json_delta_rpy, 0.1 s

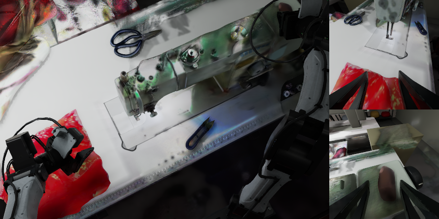R 414 -583 256, 81 -22 -54, -26 -97 0, 59. L 373 86 91, 29 -76 -58, -93 -37 2, 60. Camera 35 -14 1053, 32 -15 -93, -43 -90 0

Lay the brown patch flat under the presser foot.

{"right": {"position": {"x": 0.0, "y": 0.0, "z": -1.9}, "grip": 0.61}}
